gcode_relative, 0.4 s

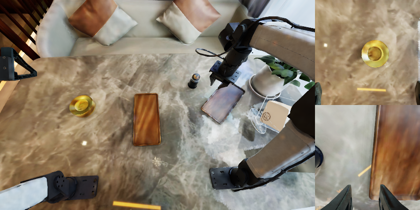R 362 -283 94, -1 -2 -100, -67 -74 3, 30. L 279 352 291, 44 -2 -90, 0 -100 2, 98. Camera 53 5 544, 44 -5 -90, -5 -100 3

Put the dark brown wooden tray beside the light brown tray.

T1 G91 G1 X5.1 Y-9.2 Z1.5 A0.0 B-0.2 C-1.6 S35.7
